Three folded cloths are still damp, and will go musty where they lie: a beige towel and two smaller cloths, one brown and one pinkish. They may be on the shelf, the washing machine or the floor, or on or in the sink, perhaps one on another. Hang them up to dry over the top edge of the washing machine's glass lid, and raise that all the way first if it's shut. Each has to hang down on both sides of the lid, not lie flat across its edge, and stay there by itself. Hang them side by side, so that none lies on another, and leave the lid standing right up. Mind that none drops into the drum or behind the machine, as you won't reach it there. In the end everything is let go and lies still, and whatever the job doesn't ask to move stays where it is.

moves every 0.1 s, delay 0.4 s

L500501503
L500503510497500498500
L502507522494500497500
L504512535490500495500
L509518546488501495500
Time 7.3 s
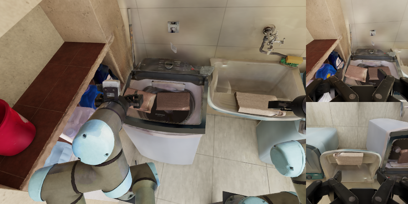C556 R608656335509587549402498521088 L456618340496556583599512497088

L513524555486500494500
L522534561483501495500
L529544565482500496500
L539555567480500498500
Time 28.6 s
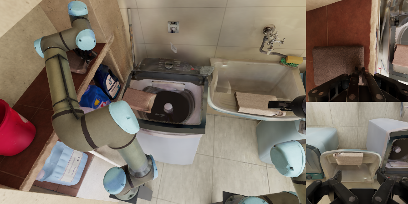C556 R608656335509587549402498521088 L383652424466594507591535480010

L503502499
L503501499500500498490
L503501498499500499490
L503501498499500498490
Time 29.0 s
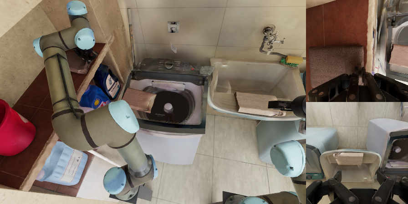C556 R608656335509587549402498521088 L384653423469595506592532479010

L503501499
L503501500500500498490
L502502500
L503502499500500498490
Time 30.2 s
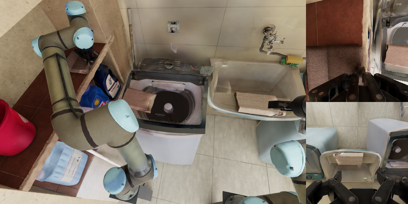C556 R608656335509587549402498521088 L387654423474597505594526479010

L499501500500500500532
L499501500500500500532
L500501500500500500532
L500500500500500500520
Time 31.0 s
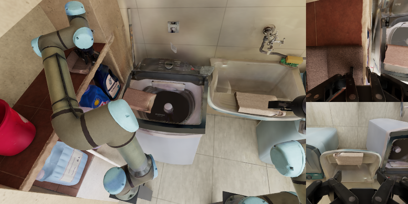C556 R608656335509587549402498521088 L387654423475597505594525479037

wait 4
L509491498
L517482496
L523474495
L523474495
L515483497
L506494499
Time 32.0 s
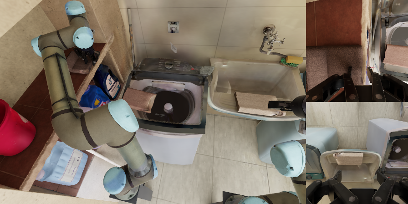C556 R608656335509587549402498521088 L389653422475597505595525479042

hold
hold
L503504501
L511514505
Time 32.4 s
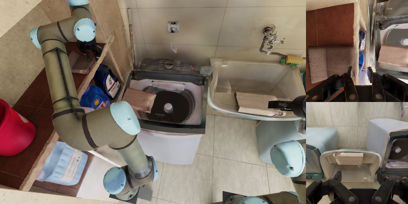C556 R608656335509587549402498521088 L396645421475597505595525479042

L524529510501501500500
L538545513503502500500
L551558512503503500500
L562567508504504500500
L569575501503504500500
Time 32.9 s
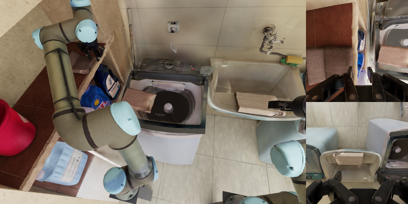C556 R608656335509587549402498521088 L398648422475597505594525479042

L574581491504505500500
L575583480504504500500
L573582469504505499500
L568577460504504499500
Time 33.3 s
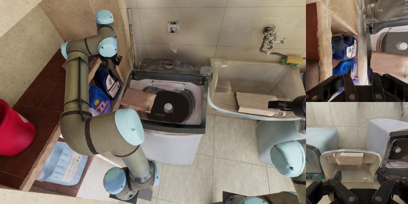C556 R608656335509587549402498521088 L417670426476597510594526476042

L560571455504504499500
L551562454503503499500
L539550457502503499500
L528536465502502499500
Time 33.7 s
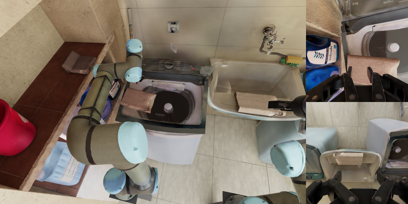C556 R608656335509587549402498521088 L444701418477596516592527472042

L517521477
L507509490
L502502498
hold
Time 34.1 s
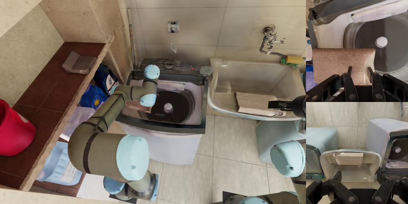C556 R608656335509587549402498521088 L462723402479596520591526469042

hold
hold
hold
hold
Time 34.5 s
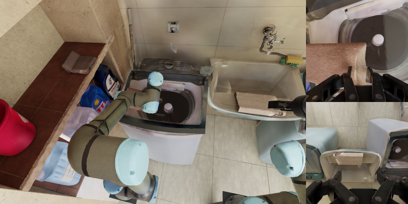C556 R608656335509587549402498521088 L465727398480596521591526469042

hold
hold
hold
hold
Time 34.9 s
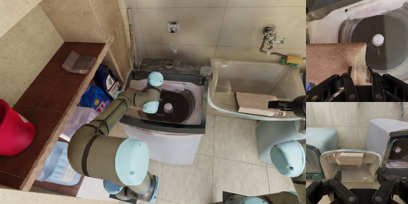C556 R608656335509587549402498521088 L465727398479596521591526469042

L500501501
L500502501
L501503502
L501503502
L501503501500501500500
L500501502
L500502501
L500503500
L500503500
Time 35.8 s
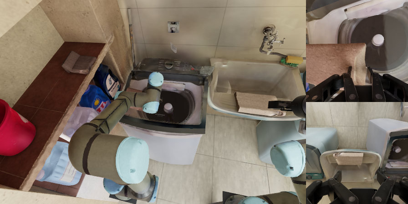C556 R608656335509587549402498521088 L465728399479596521591527469042

L500503500
L500503500
L500503500
L500503500
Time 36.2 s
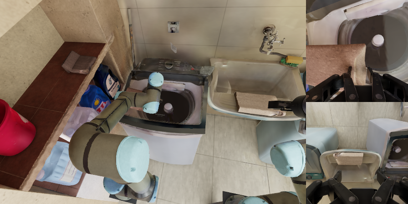C556 R608656335509587549402498521088 L465728399480595522591527469042

L500503500
L500503500
L500503499
L500503499
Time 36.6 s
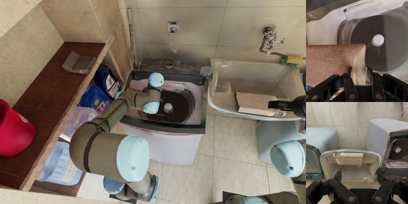C556 R608656335509587549402498521088 L465729399480595522591527469042

L500503499
L500503500
L500503500
L500503500
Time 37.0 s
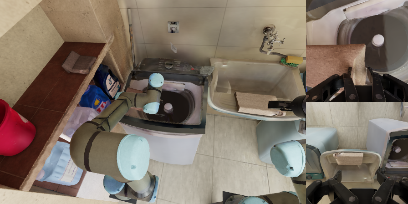C556 R608656335509587549402498521088 L465730400480595522591527469042

L500500500
hold
hold
hold
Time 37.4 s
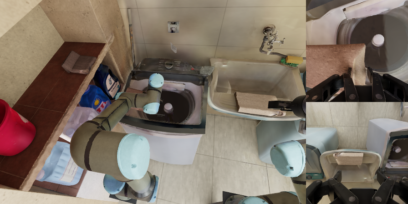C556 R608656335509587549402498521088 L465731400480595522591527469042

hold
L500499500500500500460
L500499500500500500460
L500499500500500500460
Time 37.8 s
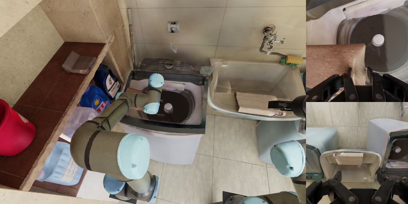C556 R608656335509587549402498521088 L465731400480595522591527469042

L500500500500500500475
L500501500500500500490
L500500500500500500490
L500500500500500500490
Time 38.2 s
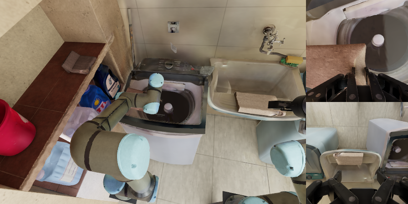C556 R608656335509587549402498521088 L465730400480595522591527469017

hold
hold
hold
hold
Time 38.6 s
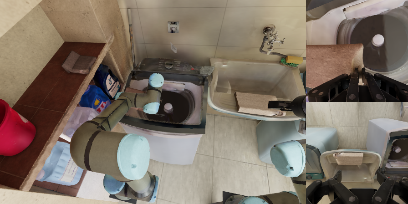C556 R608656335509587549402498521088 L465730400480595522591527469010

hold
L500501500
L500502500
L499502500
L500500500
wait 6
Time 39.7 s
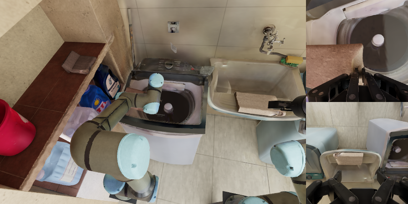C556 R608656335509587549402498521088 L465731400480595522591527469010

hold
L498477501500502504490
L496455501500504508490
L495437502500506511490
L495438501499506511490
L496437501499506512490
L496438500500506512490
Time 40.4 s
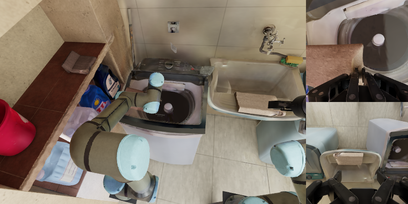C556 R608656335509587549402498521088 L465726400477595521590529467010

L497437500501507511490
L497438499502508510490
L499437499505511509490
L499438498509514508490
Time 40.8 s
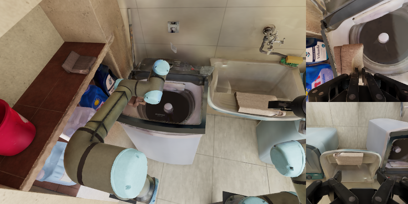C556 R608656335509587549402498521088 L463703400465591522582541460010

L500437497510516507490
L501437496511516507490
L502438495510516507490
L502437495511516507490
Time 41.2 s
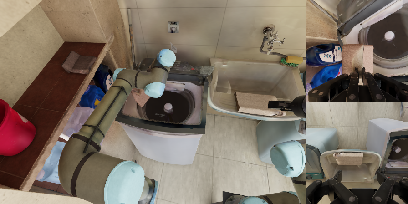C556 R608656335509587549402498521088 L462681400457585531571553453010

L501437496511516507490
L501436496511515507490
L501436495511515507490
L502437495510516507490
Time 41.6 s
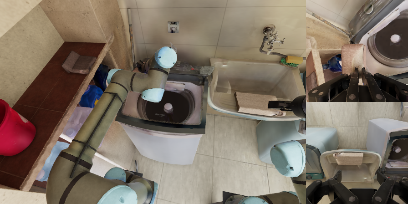C556 R608656335509587549402498521088 L462658398458576550555565448010

L502437495510516507490
L502437495510516507490
L502437495511516507490
L502437495511516507490
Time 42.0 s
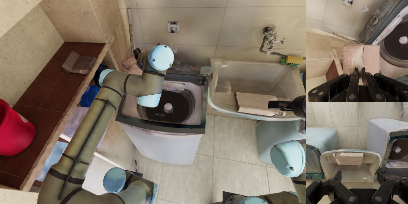C556 R608656335509587549402498521088 L463635396463564567539576448010

L502437495511516507490
L501436495511515507490
L500460497507510505490
L500482499503504502490
